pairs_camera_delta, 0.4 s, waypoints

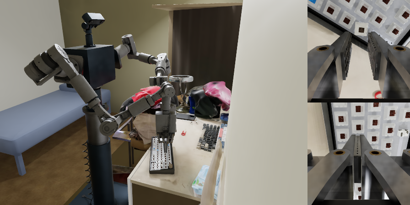R 59 234 1099, 1 94 34, -100 0 4, 0. L 91 192 1221, 9 94 34, -51 -25 83, 18. Camera 639, 0 -94 -34

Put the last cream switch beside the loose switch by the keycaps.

R: position x=+0 y=+0 z=+0 rotation rx=+0.0 ry=+0.1 rz=-0.1 | L: position x=+0 y=-4 z=-1 rotation rx=+0.1 ry=+0.0 rz=+0.0 grip=-12
